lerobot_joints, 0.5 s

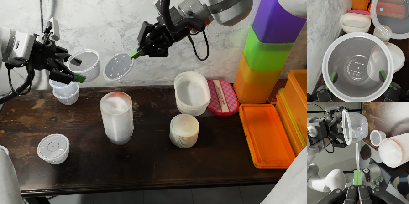R joints 43 -10 -26 -131 62 109 -23, 409 33 366, -22 85 -48, 9 -48 -87, 1. L joints -64 -57 72 -153 4 143 77, 443 201 283, 20 -76 -62, -97 -26 0, 78. Camera -189 15 829, 67 -4 -74, -6 -100 1
{"right_j1.pos": 42.9, "right_j2.pos": -10.0, "right_j3.pos": -26.2, "right_j4.pos": -131.0, "right_j5.pos": 62.1, "right_j6.pos": 108.8, "right_j7.pos": -22.8, "right_grip.pos": 1, "left_j1.pos": -64.3, "left_j2.pos": -56.5, "left_j3.pos": 72.3, "left_j4.pos": -152.8, "left_j5.pos": 3.9, "left_j6.pos": 143.2, "left_j7.pos": 77.0, "left_grip.pos": 86}

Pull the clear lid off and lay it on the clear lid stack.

{"right_j1.pos": 39.0, "right_j2.pos": -15.5, "right_j3.pos": -29.1, "right_j4.pos": -141.2, "right_j5.pos": 59.0, "right_j6.pos": 109.7, "right_j7.pos": -30.3, "right_grip.pos": 0, "left_j1.pos": -68.4, "left_j2.pos": -57.3, "left_j3.pos": 74.1, "left_j4.pos": -151.7, "left_j5.pos": 4.2, "left_j6.pos": 138.9, "left_j7.pos": 81.0, "left_grip.pos": 49}
